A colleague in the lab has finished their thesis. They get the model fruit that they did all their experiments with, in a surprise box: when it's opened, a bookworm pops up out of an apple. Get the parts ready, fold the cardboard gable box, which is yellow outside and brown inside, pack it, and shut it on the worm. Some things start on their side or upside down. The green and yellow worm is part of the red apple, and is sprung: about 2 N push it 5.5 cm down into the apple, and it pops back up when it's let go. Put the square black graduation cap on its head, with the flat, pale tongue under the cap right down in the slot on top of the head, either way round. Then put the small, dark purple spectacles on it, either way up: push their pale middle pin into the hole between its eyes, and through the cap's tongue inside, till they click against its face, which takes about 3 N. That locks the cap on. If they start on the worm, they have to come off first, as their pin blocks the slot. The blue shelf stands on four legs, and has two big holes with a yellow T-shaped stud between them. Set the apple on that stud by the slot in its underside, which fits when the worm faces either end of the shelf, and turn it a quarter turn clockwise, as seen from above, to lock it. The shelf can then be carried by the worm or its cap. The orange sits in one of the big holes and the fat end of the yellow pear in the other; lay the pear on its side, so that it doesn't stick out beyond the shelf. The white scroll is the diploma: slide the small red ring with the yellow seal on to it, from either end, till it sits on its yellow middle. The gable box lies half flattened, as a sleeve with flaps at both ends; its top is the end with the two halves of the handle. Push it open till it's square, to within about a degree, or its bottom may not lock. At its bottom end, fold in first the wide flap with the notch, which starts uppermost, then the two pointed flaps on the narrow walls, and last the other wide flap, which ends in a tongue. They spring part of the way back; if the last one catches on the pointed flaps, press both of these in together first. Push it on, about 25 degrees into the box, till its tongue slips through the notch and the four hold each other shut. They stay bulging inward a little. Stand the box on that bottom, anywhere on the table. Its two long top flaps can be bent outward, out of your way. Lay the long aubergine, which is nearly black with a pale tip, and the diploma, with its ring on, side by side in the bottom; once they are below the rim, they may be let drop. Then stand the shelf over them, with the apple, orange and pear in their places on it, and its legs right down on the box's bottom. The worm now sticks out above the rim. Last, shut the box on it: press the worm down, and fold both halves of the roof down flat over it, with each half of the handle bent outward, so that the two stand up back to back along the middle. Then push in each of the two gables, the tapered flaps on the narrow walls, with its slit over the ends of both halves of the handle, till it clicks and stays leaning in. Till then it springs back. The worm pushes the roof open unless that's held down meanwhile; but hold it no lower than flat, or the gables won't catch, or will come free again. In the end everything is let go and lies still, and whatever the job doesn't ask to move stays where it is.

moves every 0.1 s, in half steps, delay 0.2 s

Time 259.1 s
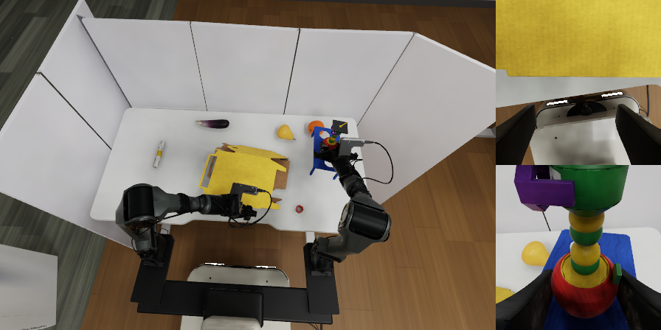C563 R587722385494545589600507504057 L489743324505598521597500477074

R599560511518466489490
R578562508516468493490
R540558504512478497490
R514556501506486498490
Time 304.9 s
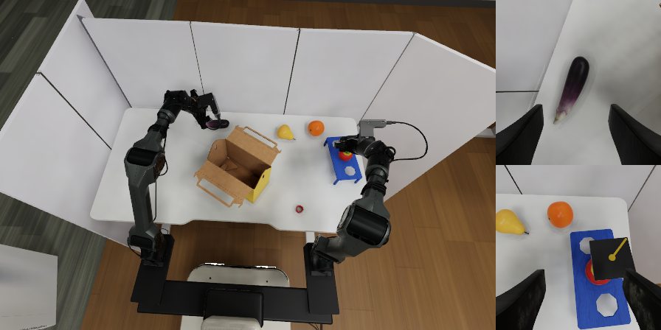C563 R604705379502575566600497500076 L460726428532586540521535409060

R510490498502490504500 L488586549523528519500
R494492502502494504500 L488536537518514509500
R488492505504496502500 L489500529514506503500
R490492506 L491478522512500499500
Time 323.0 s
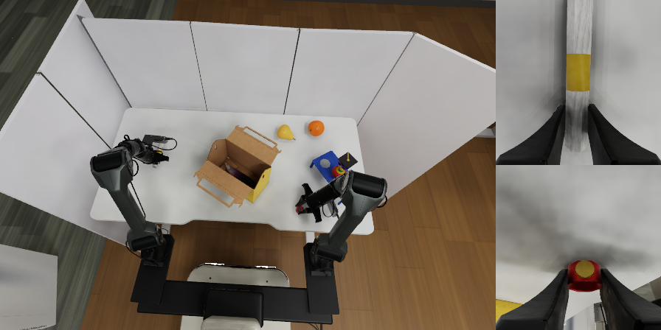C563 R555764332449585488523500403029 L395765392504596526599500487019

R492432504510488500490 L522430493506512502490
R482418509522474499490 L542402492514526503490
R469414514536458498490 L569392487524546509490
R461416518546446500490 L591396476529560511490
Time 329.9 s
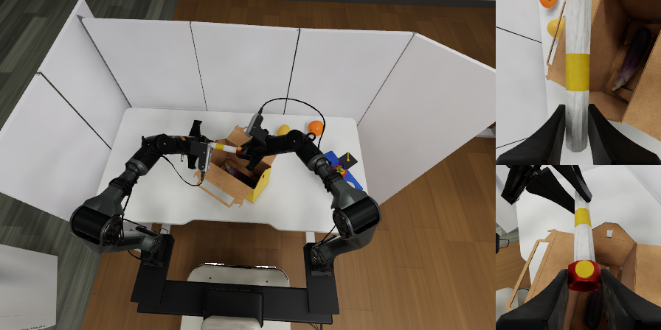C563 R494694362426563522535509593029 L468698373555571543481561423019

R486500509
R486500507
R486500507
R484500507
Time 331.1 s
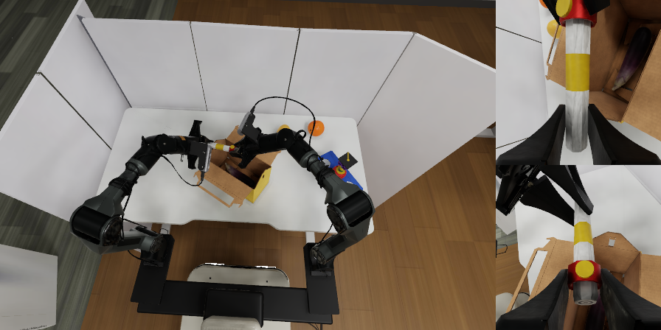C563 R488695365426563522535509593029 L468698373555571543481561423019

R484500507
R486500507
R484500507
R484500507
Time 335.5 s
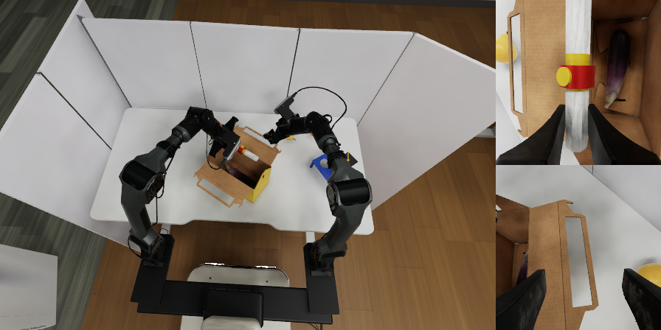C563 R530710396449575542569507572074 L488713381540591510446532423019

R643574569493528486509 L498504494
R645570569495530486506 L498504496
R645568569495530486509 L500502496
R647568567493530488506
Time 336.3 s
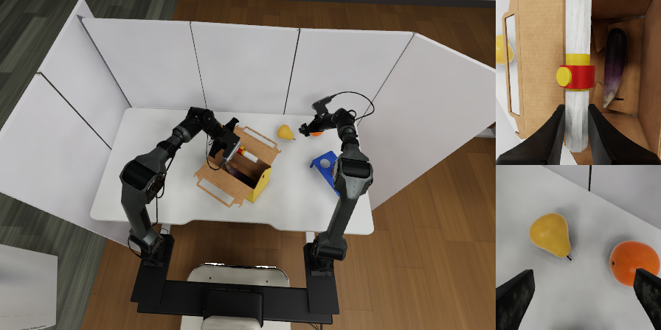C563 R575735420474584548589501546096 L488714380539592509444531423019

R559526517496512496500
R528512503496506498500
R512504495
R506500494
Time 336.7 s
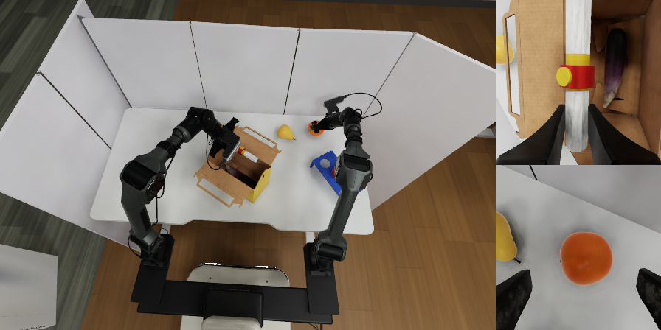C563 R587741425482585549593498537099 L488714380539592509444531423019

R504502492
R504502490
R504502492
R504502494
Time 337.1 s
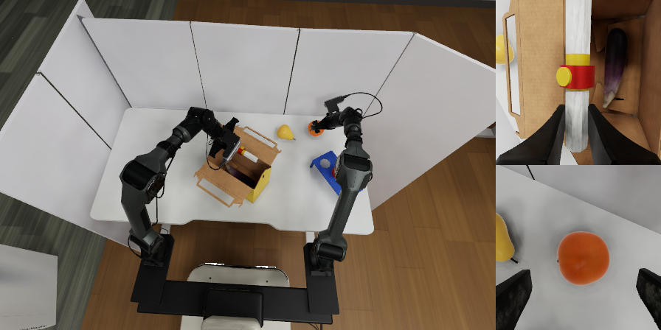C563 R587741425482585549593498537099 L488714380539592509444531423019

R504500496
hold
hold
hold
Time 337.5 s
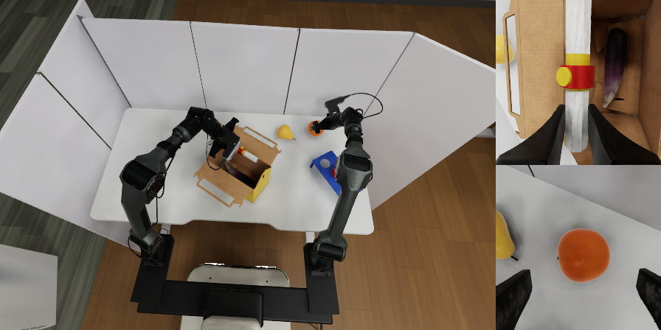C563 R587741425482586548593499537099 L488714380539592509444531423019

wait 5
R495532518 L500530502496500504490
R490566535 L500558504492498508490
R488580543 L500582504492498508490
R486582545 L500592502496498506490
R486562541 L500582502
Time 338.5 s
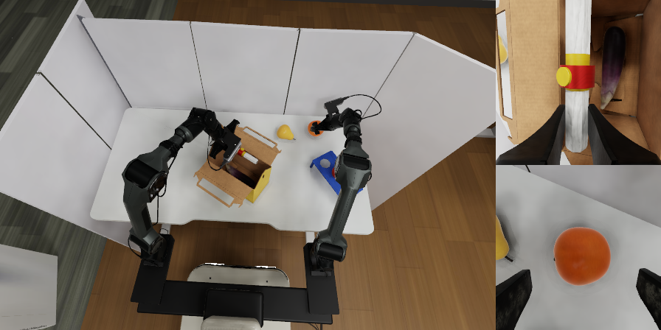C563 R587749427482587547593499537099 L488720380536593505443527422019

R488546539 L500568502
R491526528 L502540502
R495512520 L502520502
R497504514 L504508500500498496514
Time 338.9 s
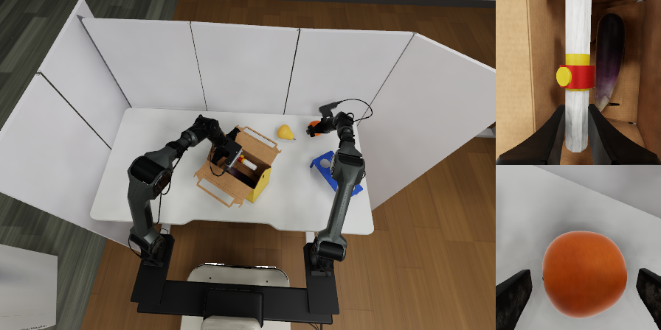C563 R585758431482587546593500537099 L487732380534594505442525422019

R499500512 L504504498500498496514
R497500512 L502504498498498498510
R497500512 L500506498
R496502510 L500504498
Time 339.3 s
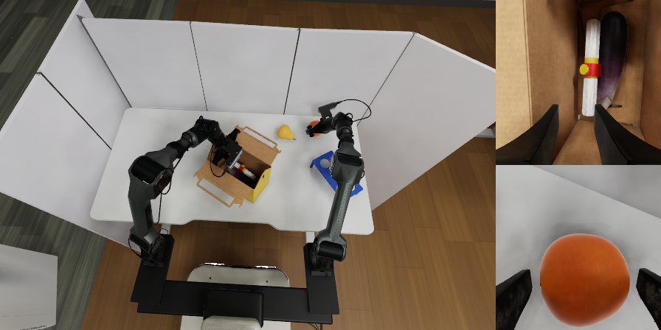C563 R585758431482587547593499537099 L488732381535594506442526423032

R498502506 L500504498
hold
hold
hold
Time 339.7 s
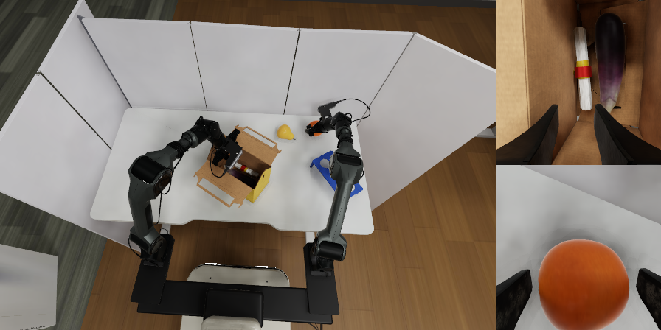C563 R585758433483586548593499537099 L488733380535593505443526422032

hold
R500500500500500502470
R500500500500500502470
R500500500500500500483
hold
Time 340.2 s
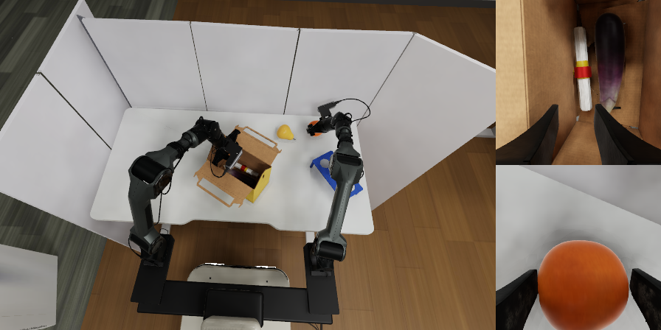C563 R585758433482586548593499537074 L488733380535594505443526422032

hold
hold
R500500498500500500506
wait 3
R500500500500500500528
R500500500500500500528
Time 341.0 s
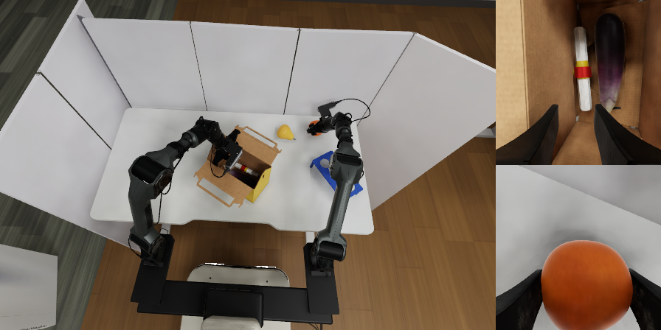C563 R585758433483586548593499537073 L488733380535594505443526422032

R500500500500500500516
R500500500
hold
R500500498
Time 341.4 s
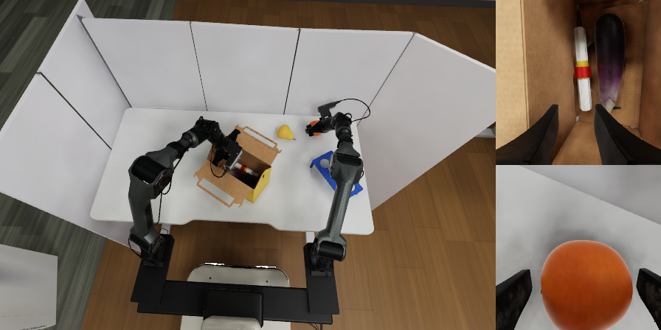C563 R585758433483586548593499537099 L488733380535594505443526422032

hold
R505466484
R512430467
R516402457
R522392451
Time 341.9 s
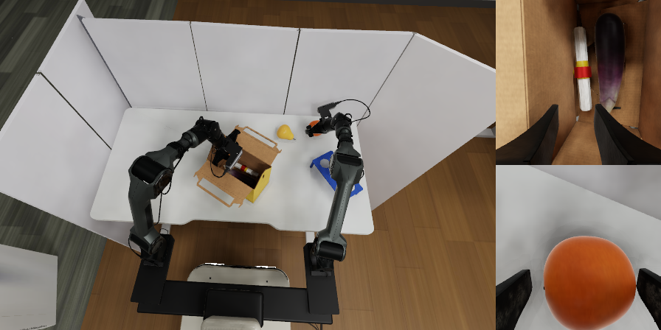C563 R585756431482586547593499536099 L488733380535594505443526422032

R516428463
R507466476
R499494486
R497504488494498502500
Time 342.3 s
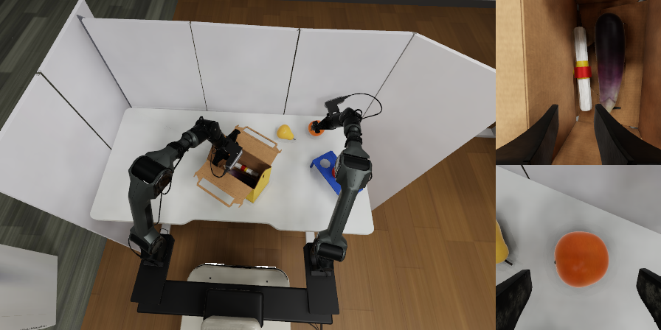C563 R588741426483585550593497536099 L488733380535594505443526422032

R498502490
R500500492
R500500496
hold
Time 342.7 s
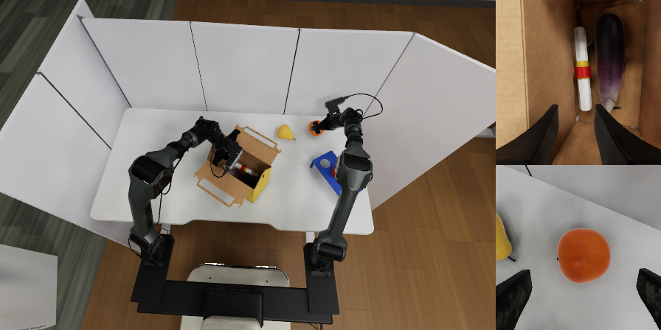C563 R587742425482586548593499536099 L488733380535594505443526422032

hold
hold
R502496502
R502496502
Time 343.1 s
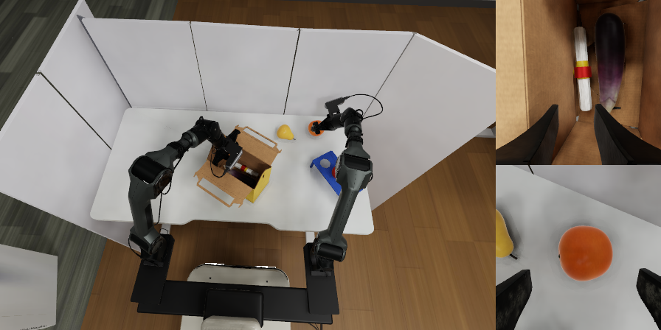C563 R587742424482586547593499537099 L488733380535594505443526422032

hold
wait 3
R495534518
R492568536
R488584543
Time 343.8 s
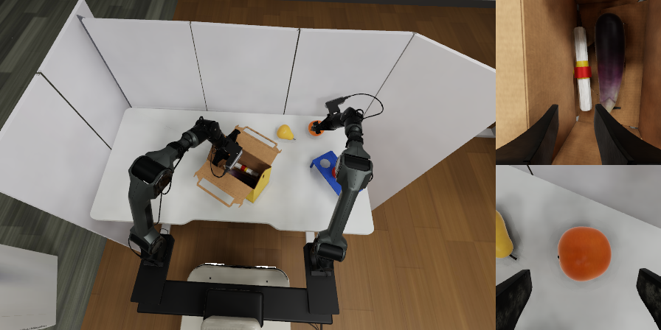C563 R588742425482586548593499536099 L488733380535594505443526422032

R486588541
R484570535
R488554533
R491532522
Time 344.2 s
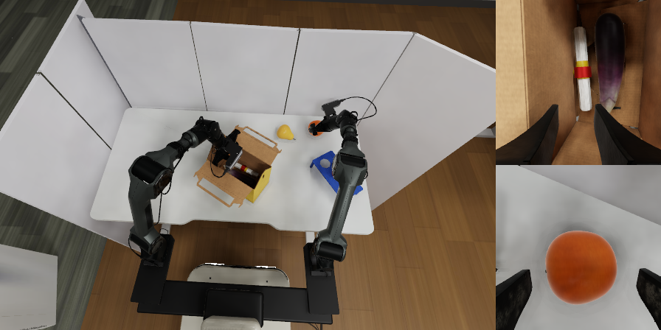C563 R587755431482587547593500537099 L488733380535594505443526422032

R495518514
R496510508
R496508506
R496510504
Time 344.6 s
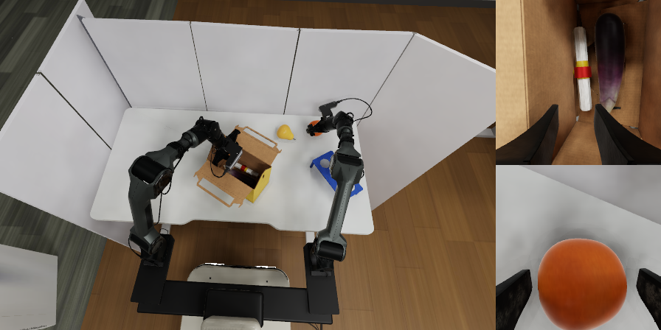C563 R586758433481586547593500537099 L488733380535594505443526422032

R496510504
R496510502
R498508500
R500506498
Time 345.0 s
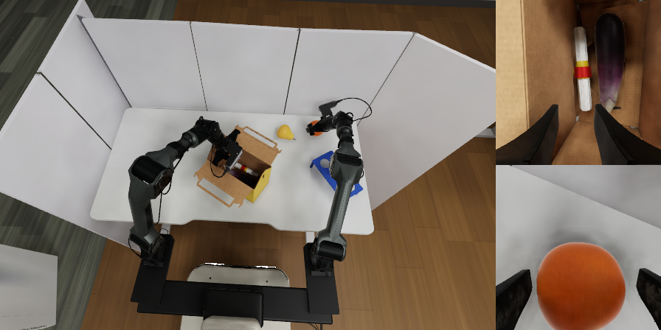C563 R586758434482586548593499537099 L488733380535594505443526422032

hold
hold
hold
R500502498500498500470
R500502498500498500470
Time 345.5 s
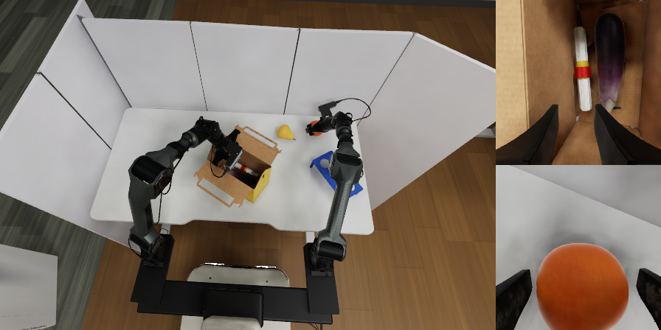C563 R586758434482586548593499536099 L488733380535594505443526422032

R500500500500500500483
hold
hold
hold
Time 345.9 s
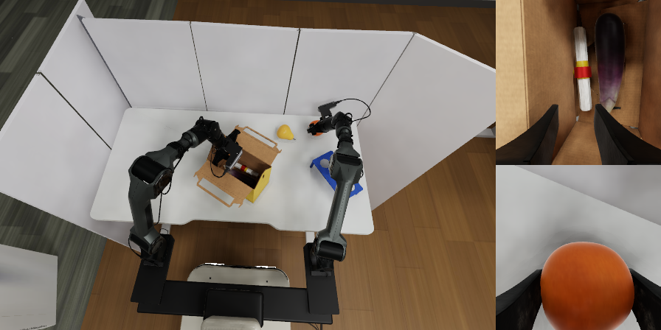C563 R586759433482586548593499536073 L488733380535594505443526422032

R500500500500500500506
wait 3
R500498500500500500527
R500500500500500500527
R500500500500500500516
hold
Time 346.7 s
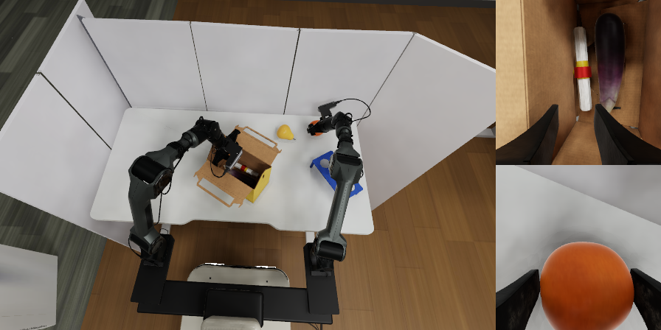C563 R586759433482586548593499536098 L488733380535594505443526422032

hold
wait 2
R507466484
R512434467
R516404455
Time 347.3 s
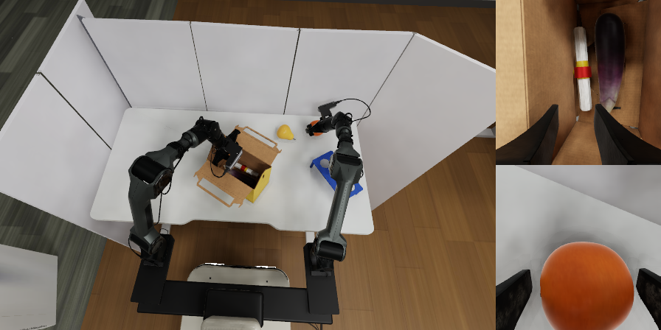C563 R585759433482586547593500536099 L488733380535594505443526422032

R522388451
R516420463
R509460478
R501488488
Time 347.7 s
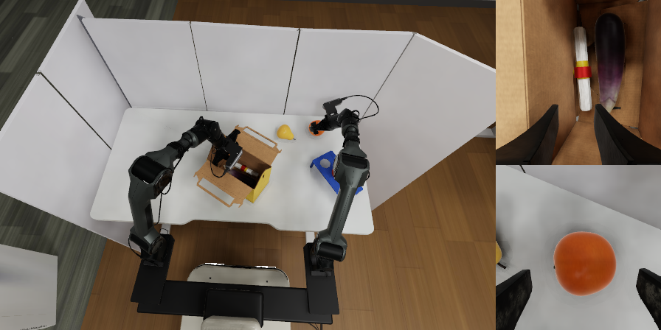C563 R588743427483585549593498536099 L488733380535594505443526422032

R498500490
R498498492
R500498492
R500496494
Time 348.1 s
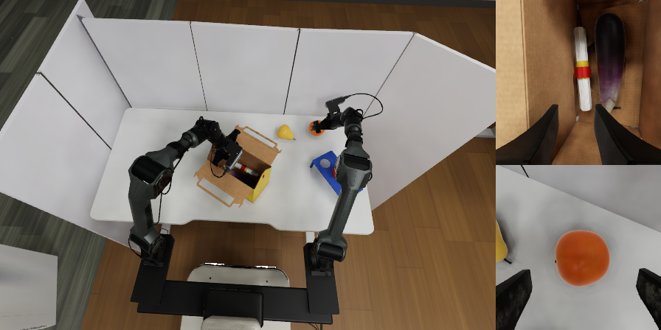C563 R588743426482586548593499536099 L488733380535594505443526422032

R500494496
R500494500
R500496500
hold
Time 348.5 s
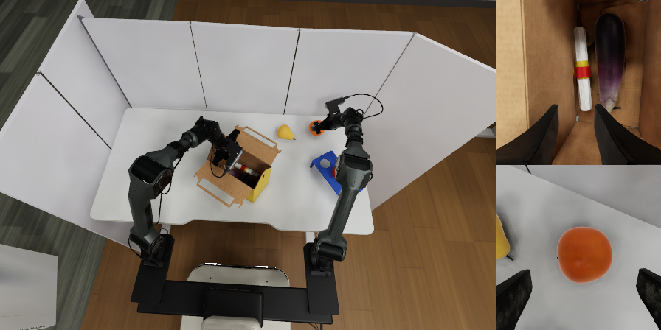C563 R588743425482586547593499537099 L488733380535594505443526422032

hold
R497532518
R494566536
R490582545
R488584543
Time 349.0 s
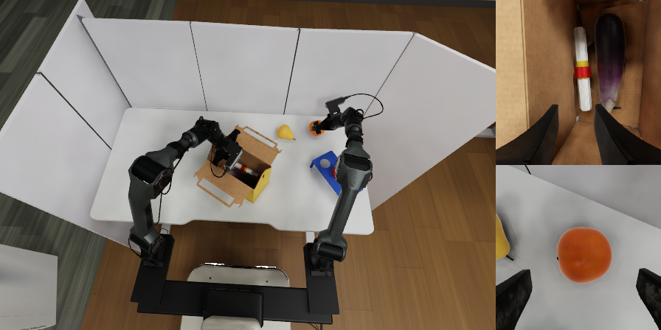C563 R589745427482586547593499537099 L488733380535594505443526422032

R486566537
R486550535
R491530526
R493516518
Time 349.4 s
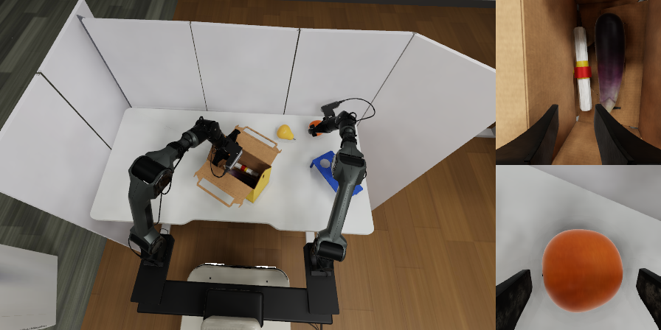C563 R587757431482587546593500537099 L488733380535594505443526422032

R497508514
R497504512
R497506512
R496506510
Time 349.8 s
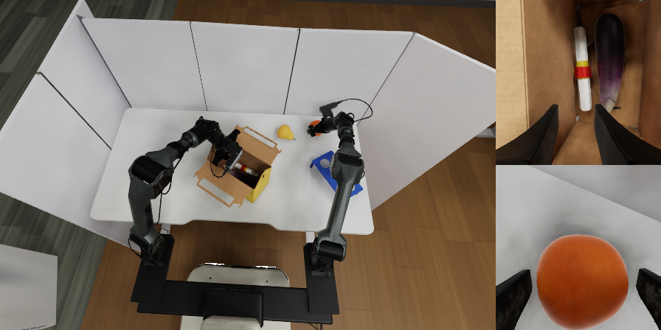C563 R587758432482587547593499538099 L488733380535594505443526422032

R496506508
R496504504
hold
hold
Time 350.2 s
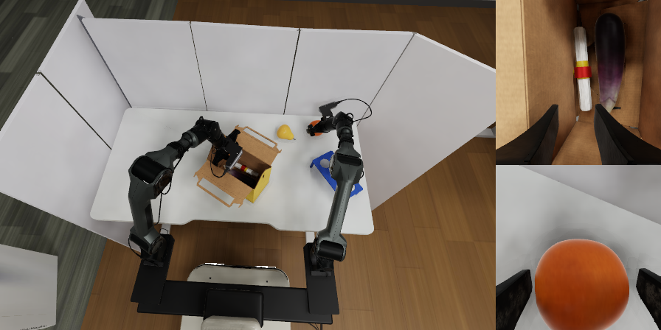C563 R586759434482586548593499537099 L488733380535594505443526422032

hold
hold
R500500500500500500470
R500500500500500500470
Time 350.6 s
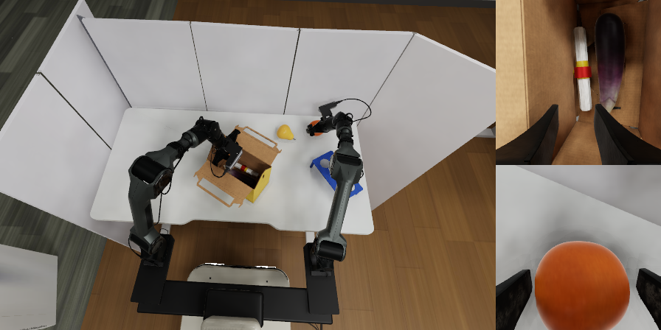C563 R586759434482586548593499537099 L488733380535594505443526422032

R500500500500500500483
hold
hold
hold
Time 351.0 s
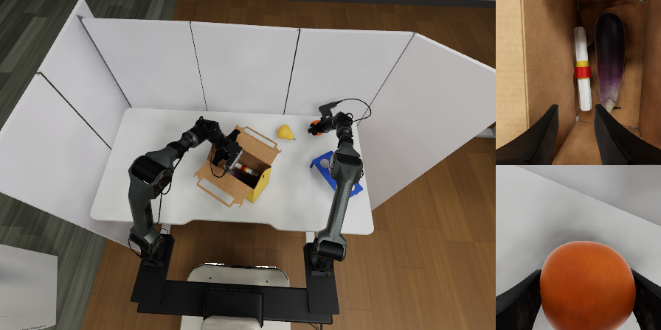C563 R586759434482586548593499537073 L488733380535594505443526422032

R500500500500500500506
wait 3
R500500500500500500527
R500500500500500500527
R500500500500500500516
hold
